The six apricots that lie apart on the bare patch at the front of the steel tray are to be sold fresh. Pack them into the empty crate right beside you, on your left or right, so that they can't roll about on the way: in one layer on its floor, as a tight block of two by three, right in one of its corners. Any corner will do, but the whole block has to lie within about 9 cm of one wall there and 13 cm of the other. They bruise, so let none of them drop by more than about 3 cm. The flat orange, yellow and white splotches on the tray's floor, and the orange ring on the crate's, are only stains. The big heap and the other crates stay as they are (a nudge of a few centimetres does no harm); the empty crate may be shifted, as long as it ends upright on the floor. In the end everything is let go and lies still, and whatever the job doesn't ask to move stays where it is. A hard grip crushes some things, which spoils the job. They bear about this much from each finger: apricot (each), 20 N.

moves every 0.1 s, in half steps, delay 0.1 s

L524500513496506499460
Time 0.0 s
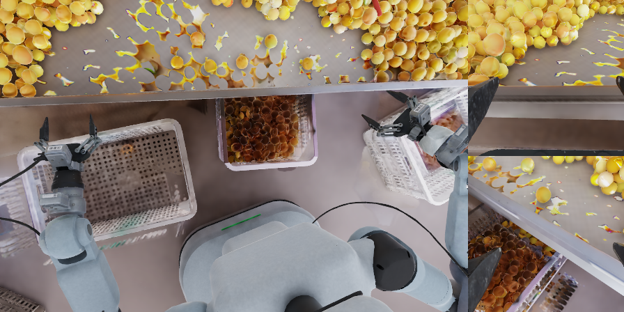C599 R628699288446560559573499568102e673668154 L424700278493527596600497508102e449708123

L547500529494514501460
L561496538494518501463e438456521
L563500538492518500482e429444523
L559506538489518502493
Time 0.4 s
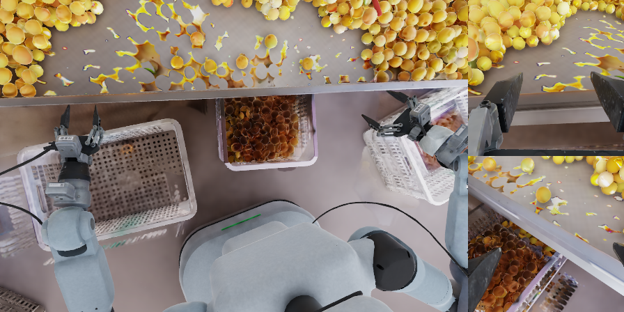C599 R628699288446560559573499568102e673668154 L434700283502531595600497499060e443704127

L563508540487518501500
L563508540487518501500e444456551
L563506540489518502500e444450551
L535506526493510503500
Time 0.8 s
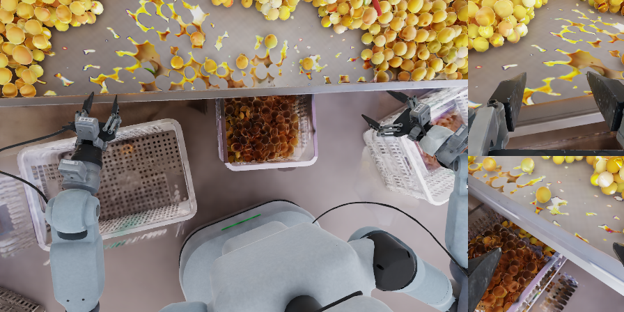C599 R628699288446560559573499568102e673668154 L447701291514538591599497486056e432696135

L537510527491510502500
L550514533487514503500e469472557
L563512540487518503500e457452566
L533508526493512505500
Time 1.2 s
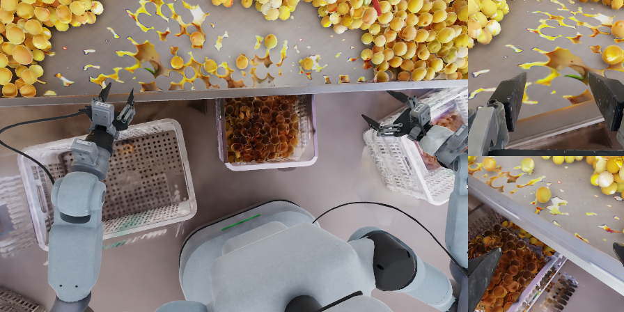C599 R628699288446560559573499568102e673668154 L457704297522545586597496477056e426691145

L534514524491510504500
L547520531487514503500
L557520539485518505500e466432579
L531514527490510506500e474442554
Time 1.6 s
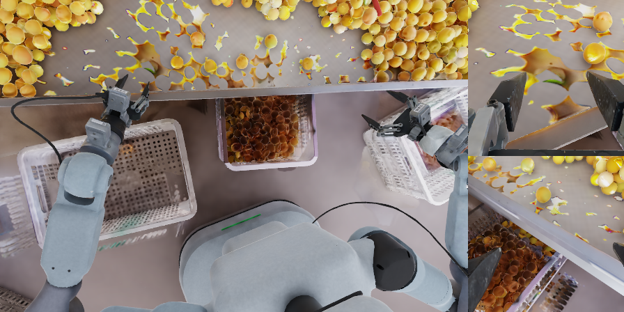C599 R628699288446560559573499568102e673668154 L467707302530552580595496468056e421683157

L529516527490508508500
L543524528486512507500
L550522533486516507500
L529518525490510506500
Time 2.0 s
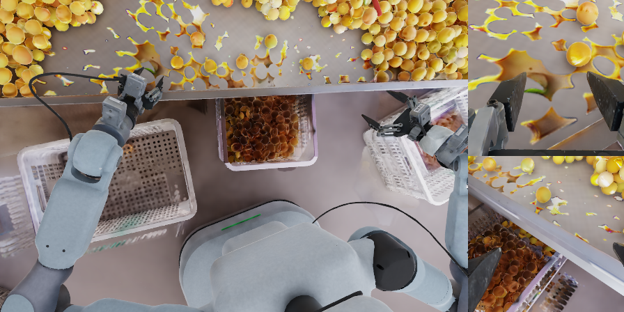C599 R628699288446560559573499568102e673668154 L476711308534560572591497460056e417673169

L522516521491508504500
L521516517491506504500e499462543
L519512516493506505500
L513510513497504505500
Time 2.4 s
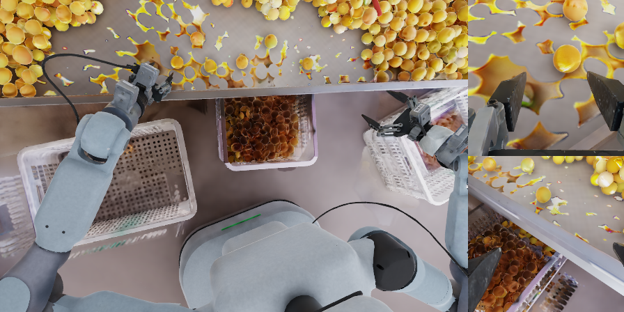C599 R628699288446560559573499568102e673668154 L482714311536566566589496454056e417665180

L510510510497504503500
L508508508495504503500e501468523
L506506510e501462523
L508504512497502503500
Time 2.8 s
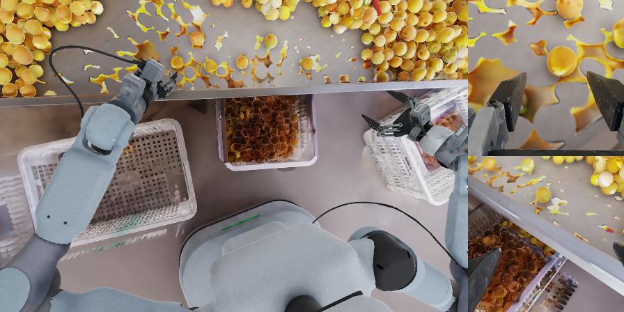C599 R628699288446560559573499568102e673668154 L485716313537568563588497452056e417661184

L508508508497502503500
L507504506
Le500472508
Le499472506
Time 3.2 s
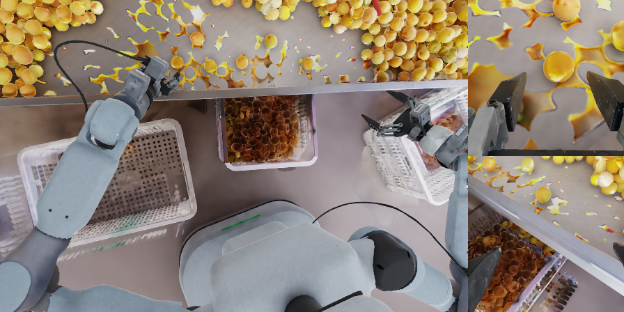C599 R628699288446560559573499568102e673668154 L487717314537569562587497451056e418659188

L493500503
L496500501
hold
hold
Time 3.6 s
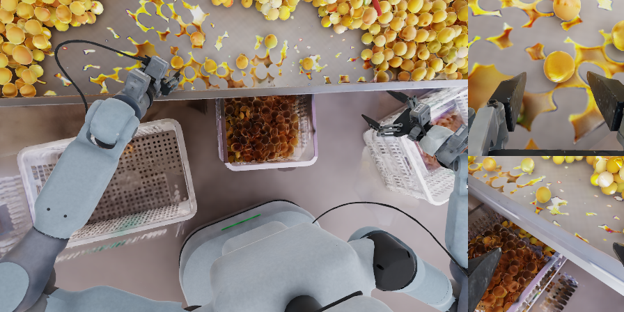C599 R628699288446560559573499568102e673668154 L486717314537570562587497451056e418656188

hold
L507514508
L512524513
L518530512e509484526
L510524510e505474522
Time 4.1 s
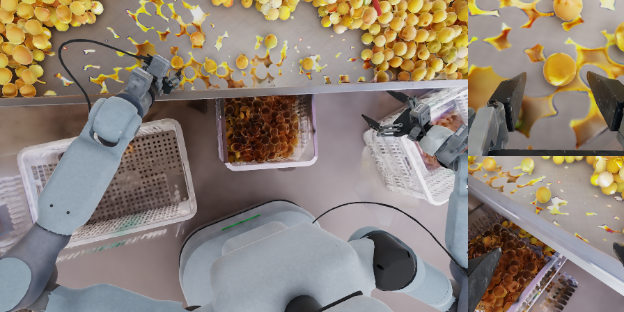C599 R628699288446560559573499568102e673668154 L488720316537569562587497451056e418656190

L504516509500502502495
L504512509500502500495
L507512508498500500493
L508514508498500500495e506476518
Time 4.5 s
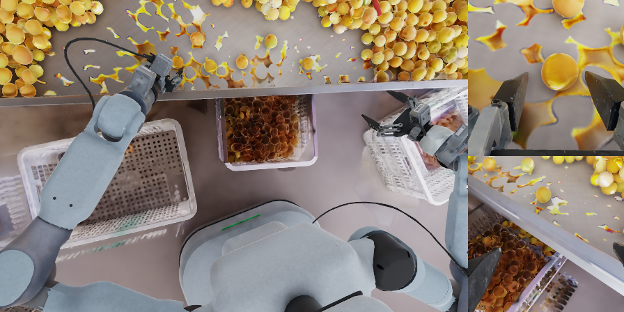C599 R628699288446560559573499568102e673668154 L489723318537570561587497451052e419653193

L509516506e506470520
L503512507
L501506504502500500495
L502502502500500500495
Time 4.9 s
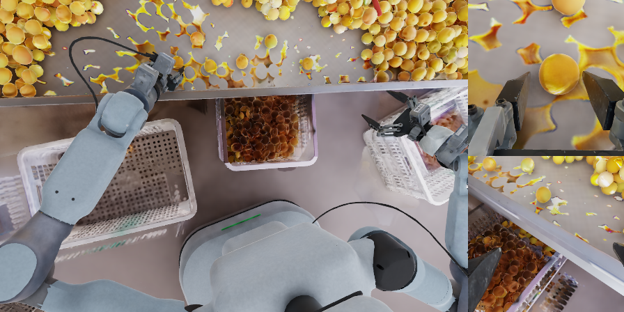C599 R628699288446560559573499568102e673668154 L490725319537570561587497451048e420650196

L502502500500500500492
L502502500500500500492
L502502500500500500492
L502502498500500500492
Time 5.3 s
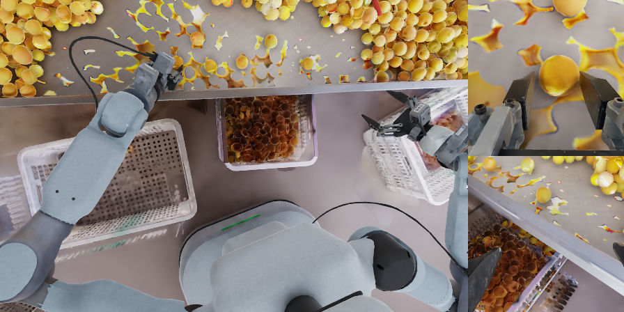C599 R628699288446560559573499568102e673668154 L490726319537570561587497451039e421650196

L502502498500500500492
L502502498500500500492
L502502498500500500495
L502502498500500500495
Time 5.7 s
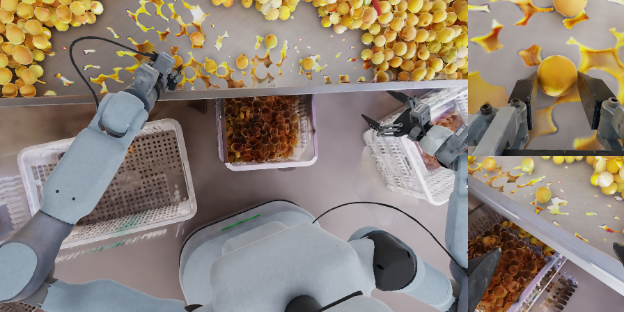C599 R628699288446560559573499568102e673668154 L490726319537570562587497451035e421650196

L502500498500502500506
hold
hold
hold
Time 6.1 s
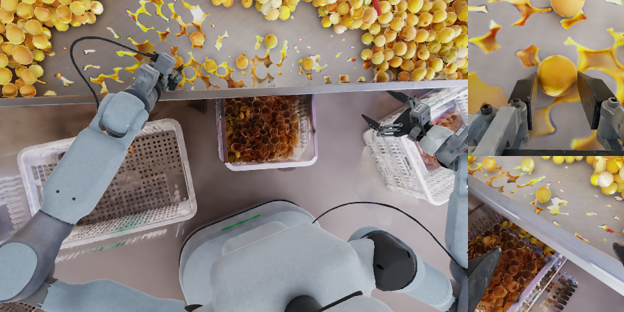C599 R628699288446560559573499568102e673668154 L490726319537570561587497450035e420650196

hold
L493482492
L489464485
L486432472
L488408463e480450451
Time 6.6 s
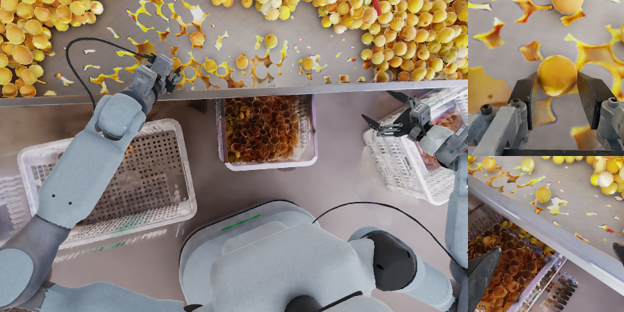C599 R628699288446560559573499568102e673668154 L488722316537571560587497450035e419648193

L498402442507500495500e478450432
L510410426509502496500
L518450418507504497500
L525474426504506499500
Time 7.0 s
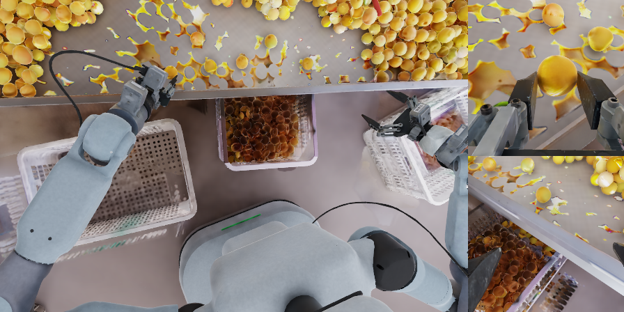C599 R628699288446560559573499568102e673668154 L487706304538568563587497451035e415641180

L523488425502508498500
L514490454502506498500e496484462
L510504455502504498500e496486462
L508514444502506500500
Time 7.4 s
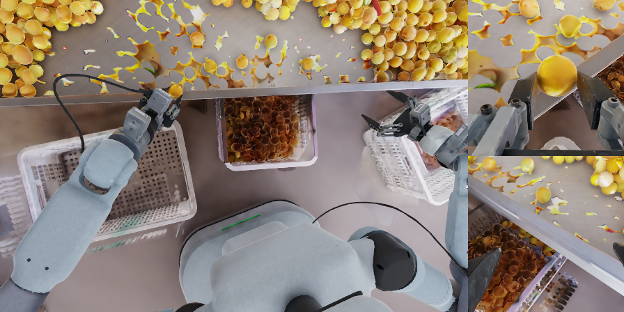C599 R628699288446560559573499568102e673668154 L490705292541566562585497447035e413640169

L510524428500506500500
L509510459
L503524466
L492540461500504500500
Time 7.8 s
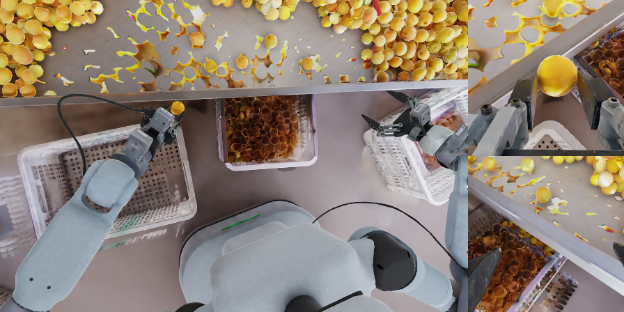C599 R628699288446560559573499568102e673668154 L491708282543566562583497445035e412641160

L489558446
L494534470
L493536474
L488546473
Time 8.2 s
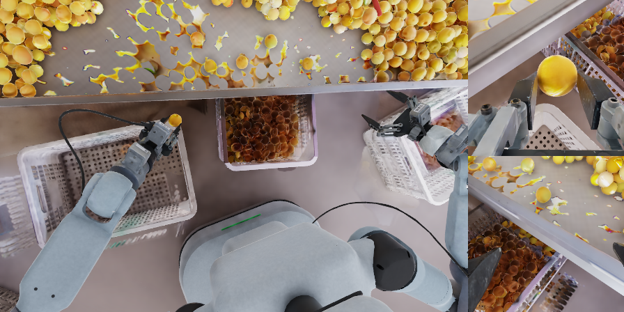C599 R628699288446560559573499568102e673668154 L489717275544567560583497444035e413644153

L480564461
L491540476
L488540479
L480548479500498502500
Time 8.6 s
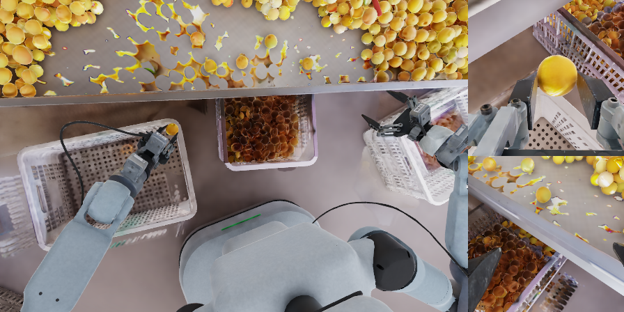C599 R628699288446560559573499568102e673668154 L486727269544567560582497443035e413645149

L472566469
L483540484
L481542484
L479550483
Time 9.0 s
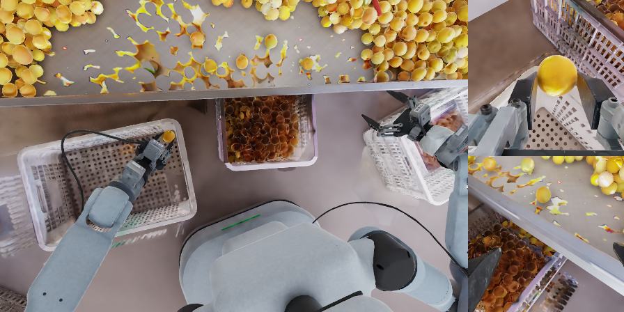C599 R628699288446560559573499568102e673668154 L483737265543567560583497444035e413647147

L471570475
L481544484
L481546486498496502500
L480552487
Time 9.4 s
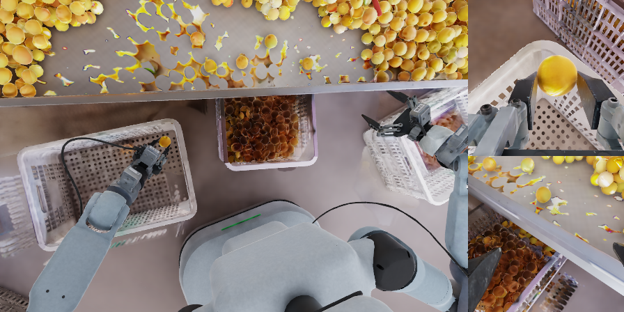C599 R628699288446560559573499568102e673668154 L479747261543568560583497445035e413648147

L476572480
L482546490
L483548492
L482556496
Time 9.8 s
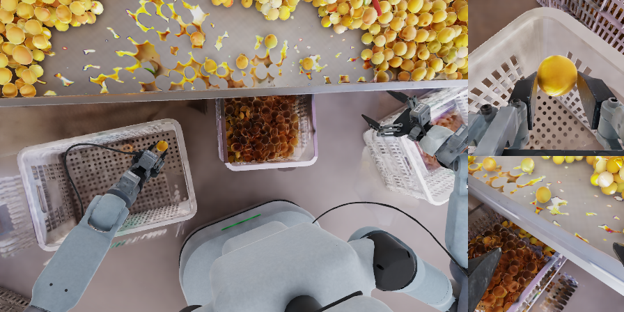C599 R628699288446560559573499568102e673668154 L476758258542568560584497445035e413650149

L478574487498498502500e500528520
L481548492e500522508
L486546497
L487556503
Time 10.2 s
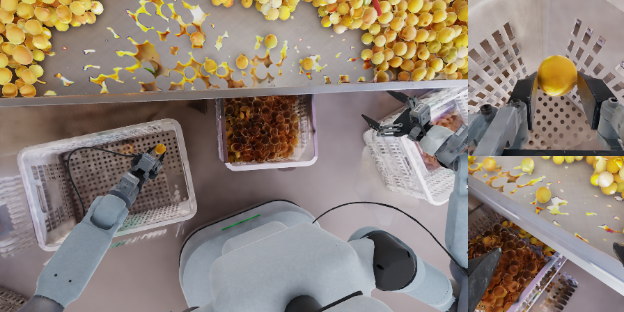C599 R628699288446560559573499568102e673668154 L474769256542569560584496446035e413654153

L484574497500498502500
L484550497
L488548499
L489560506
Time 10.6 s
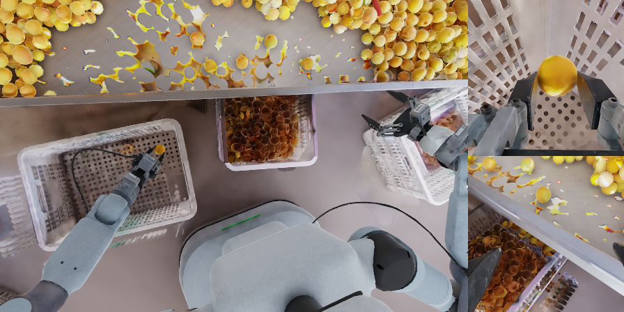C599 R628699288446560559573499568102e673668154 L472780255541569560584497446035e413658160

L489576502498498502500
L487550501e507532514
L490548506e510536512
L493556513
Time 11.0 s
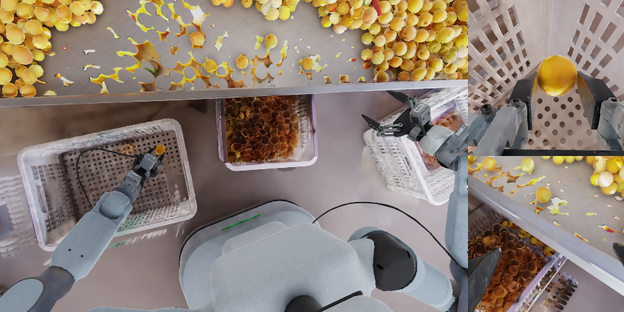C599 R628699288446560559573499568102e673668154 L471792256540569560584497447035e415665166

L496564509
L490548510
L490538510
L493532513
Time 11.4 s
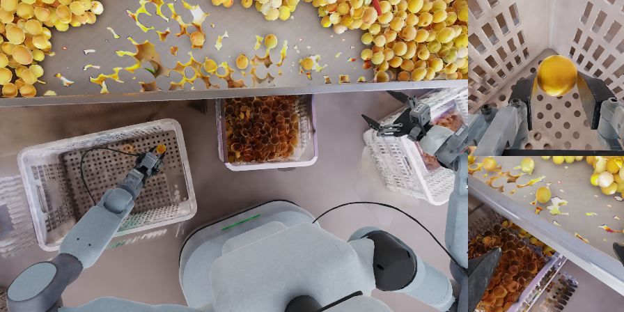C599 R628699288446560559573499568102e673668154 L471803256540570559584497446035e417672171

L497528512
L496520509
L496516509
L498514510
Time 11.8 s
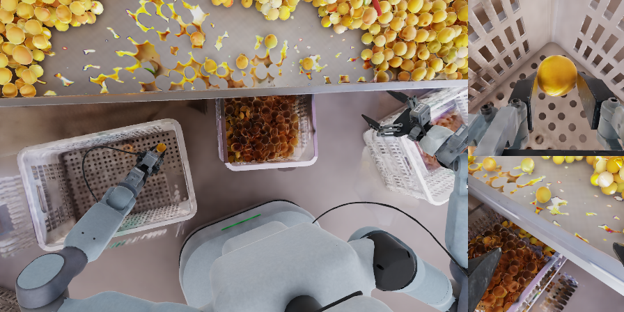C599 R628699288446560559573499568102e673668154 L471808258540570559584497447035e419676174

L498512510
L498512508e505514497
L498512508500498502500e505514497
L499508506
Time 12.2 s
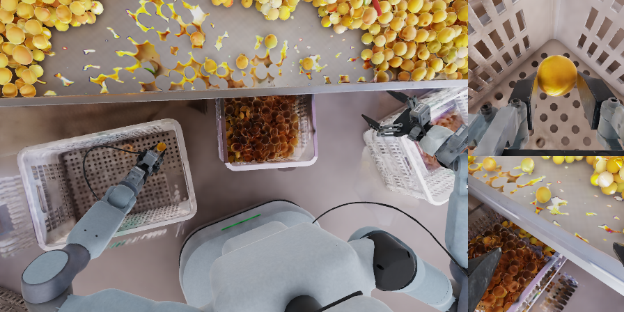C599 R628699288446560559573499568102e673668154 L471811258540570559585497447035e420678175

L498500508
L496498507
L497498505
L499498506
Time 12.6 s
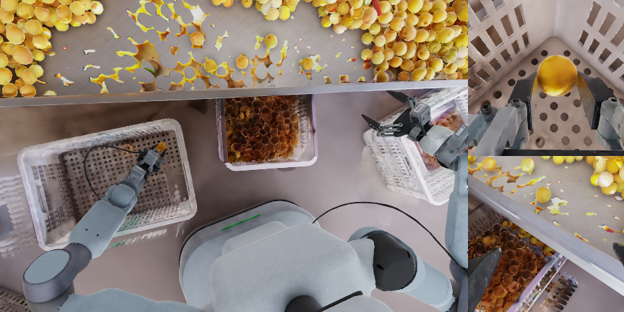C599 R628699288446560559573499568102e673668154 L471812258539570559585497447035e420679175

L499498506
L499498504
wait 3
L512516519
L523532534
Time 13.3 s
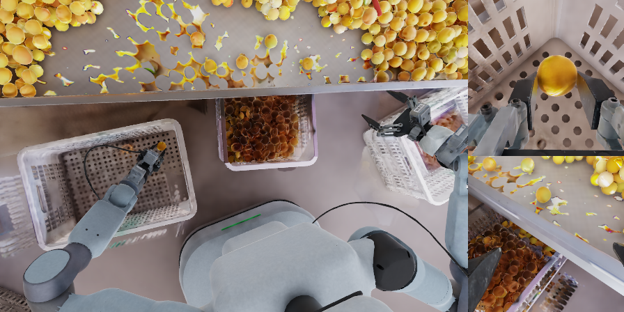C599 R628699288446560559573499568102e673668154 L471813259539570560585498447035e421680176

L522524529
L511522523
L507524522
L517522524
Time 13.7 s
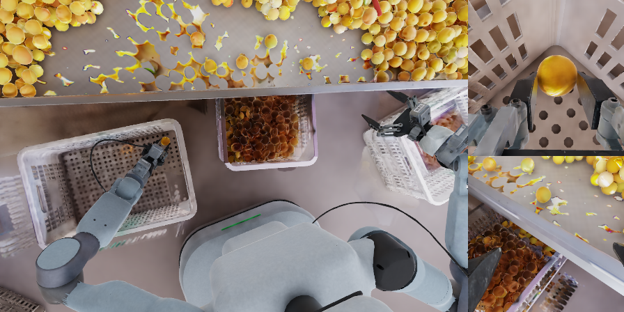C599 R628699288446560559573499568102e673668154 L475818265539570560585498447035e424685181

L512520519
L507516516
L508510512
L506508511
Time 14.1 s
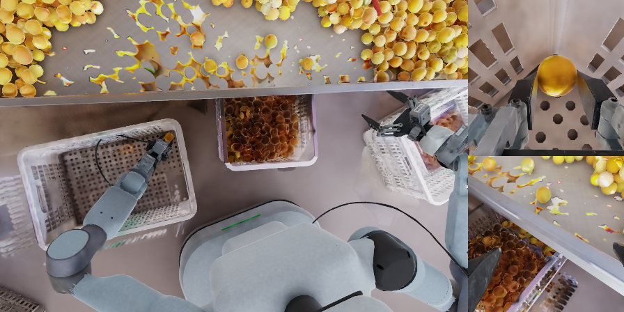C599 R628699288446560559573499568102e673668154 L478821269539570560585498447035e427688184

L508508510
L508508510
L506504511
L504500511
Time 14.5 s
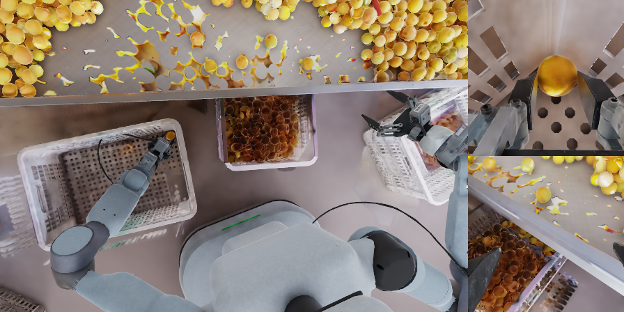C599 R628699288446560559573499568102e673668154 L479823270539570559585497447035e429690186

L502498511e503506497
L502498511500498498514e501506494
L500496508500498498506
L499498504
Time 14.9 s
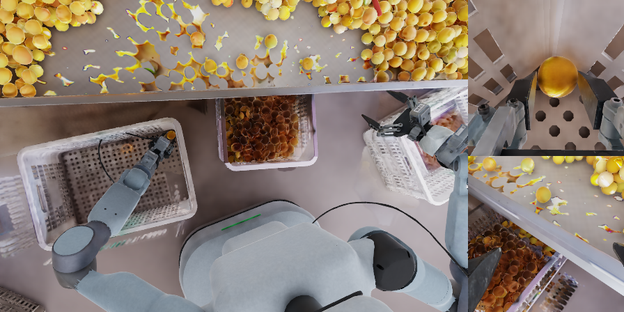C599 R628699288446560559573499568102e673668154 L480823271539570559585497447040e429691186

L497498505
L497498503
L497498503
L497498503
L497498503
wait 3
L495482495
L491464486
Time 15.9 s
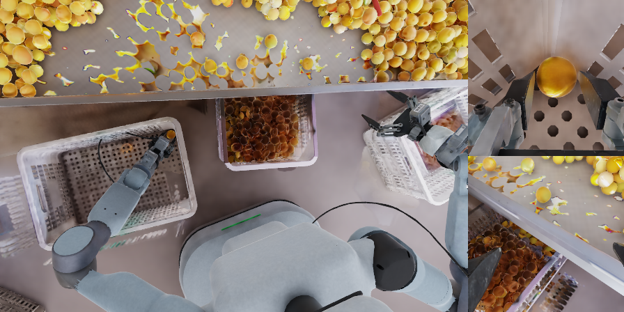C599 R628699288446560559573499568102e673668154 L480822272539570560585497448041e428690185

L486434470500500500516
L489416457500502500516
L493402447500502498511
L497394446e458432413
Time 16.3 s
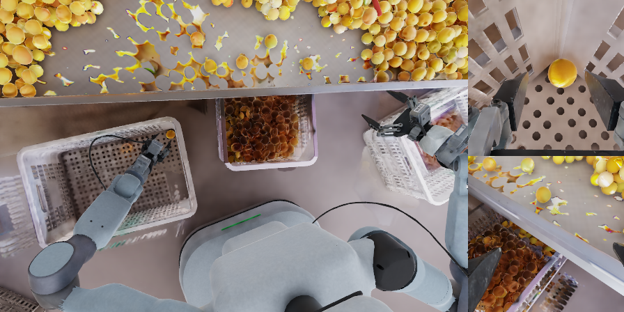C599 R628699288446560559573499568102e673668154 L474808267538570561586498449054e421680176

L499390447e466432404
L502386453
L514382466503504495500
L521380478503504495500
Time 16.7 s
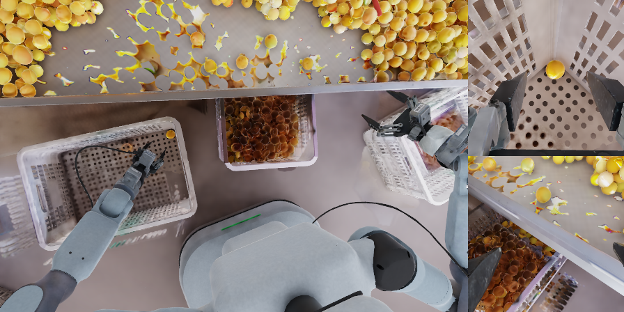C599 R628699288446560559573499568102e673668154 L470787258538570561586498449055e415666159

L528380496503504497500
L533378507505504495500
L541378519505504495500
L540384521505504497500
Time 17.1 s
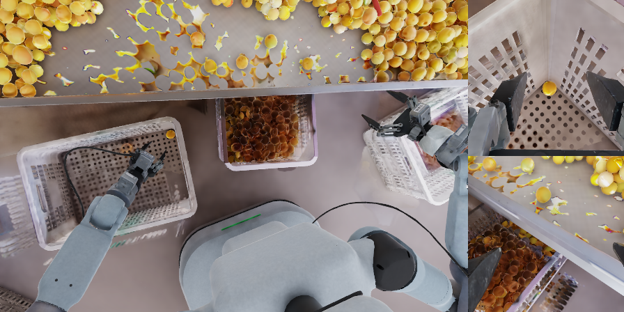C599 R628699288446560559573499568102e673668154 L473763258540568562585498448055e414656147

L547384529505506495500e504490474
L545388530505506495500e504496482
L546392535505504497500
L547394537505504497500
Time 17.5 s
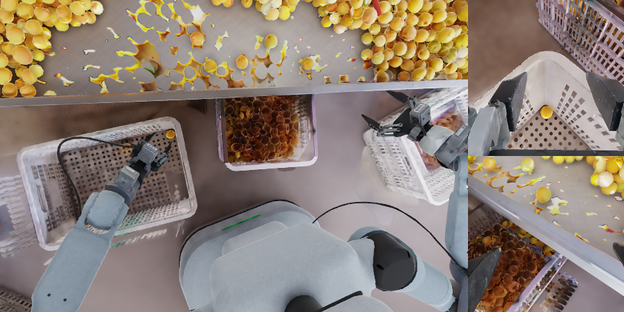C599 R628699288446560559573499568102e673668154 L480740265543565563584497446055e414653143

L547394545505504497500
L545396547505504497500
L543400555504504499500
L542406562
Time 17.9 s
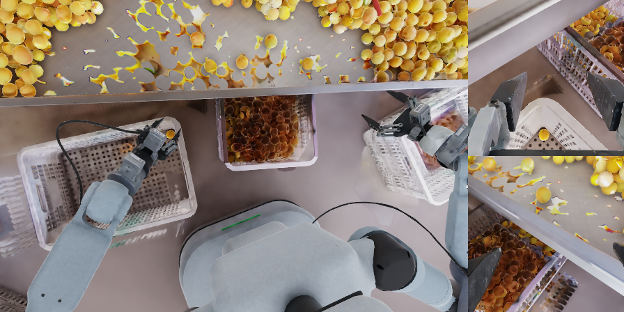C599 R628699288446560559573499568102e673668154 L488720274545562564583496445055e413652149

L541418576
L536428588
L525458583500498500500
L516482577500496502500
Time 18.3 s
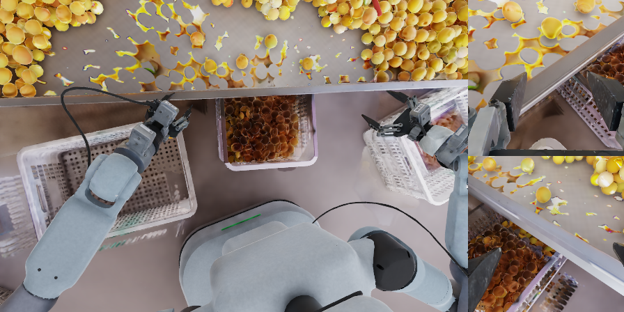C599 R628699288446560559573499568102e673668154 L496703290546561564583497444055e413653165

L511500570495494503500
L510500547
L506508548
L504520558495496503500e515472563
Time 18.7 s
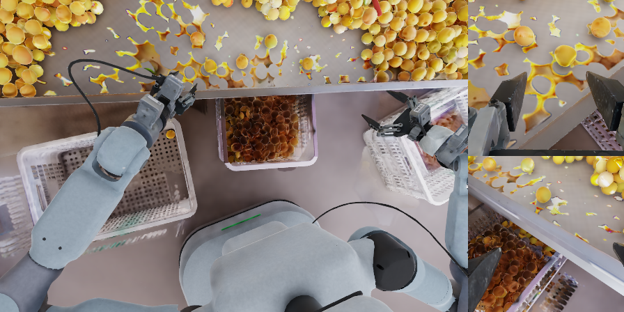C599 R628699288446560559573499568102e673668154 L498701303543562565585497447055e415653180

L510526568493496503500e520466576
L502518548497498503500
L500526547495496503500
L504532554493498503500e526480561
